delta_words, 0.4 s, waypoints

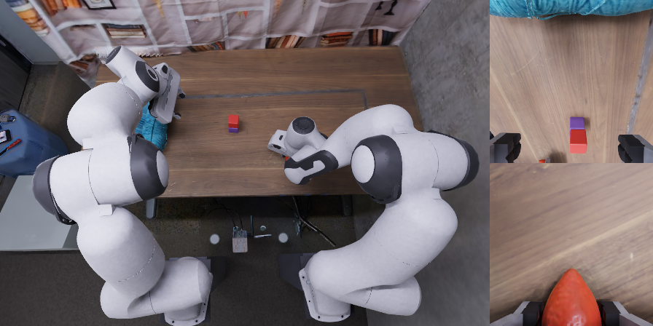R 178 1023 384, 0 100 -1, -91 1 42, 43. L -252 854 531, 47 88 -5, 10 1 100, 77. Camera 1041, -1 94 33, 100 1 0

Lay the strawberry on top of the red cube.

R away 1 cw 1 close 17 L near 1 tipaway 0 open 1
